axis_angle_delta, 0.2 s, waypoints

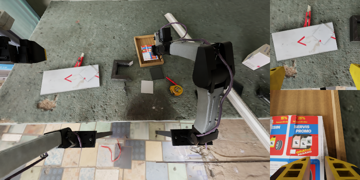R 584 -168 30, 66 12 -74, 16 -99 -1, 20. L 276 350 316, 52 0 -86, 0 -100 0, 94. Camera 44 -3 561, 39 -1 -92, -2 -100 1

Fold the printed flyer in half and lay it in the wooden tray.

right position: -1.3 -0.5 3.9; rotation: -0.80 0.59 -0.12 1.6; gripper: 2.8
